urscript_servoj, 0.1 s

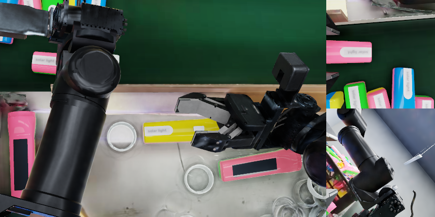R joints -1 -24 37 -85 -48 8 66, 287 33 193, -3 98 21, 79 15 -59, 73. L joints -13 6 -16 -75 89 -9 84, 445 221 36, 7 18 -98, 99 -11 5, 58. Camera 157 205 868, 21 -19 -96, -5 -98 19
servoj([-0.0211, -0.4270, 0.6488, -1.4759, -0.8400, 0.1456, 1.1442]) # right
rq_move(81) # right
servoj([-0.2306, 0.1123, -0.2844, -1.3150, 1.5568, -0.1564, 1.4608]) # left
rq_move(115) # left

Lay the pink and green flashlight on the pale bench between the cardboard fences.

rq_move(80) # right
servoj([-0.3065, 0.1645, -0.3715, -1.1900, 1.6585, -0.1957, 1.4370]) # left
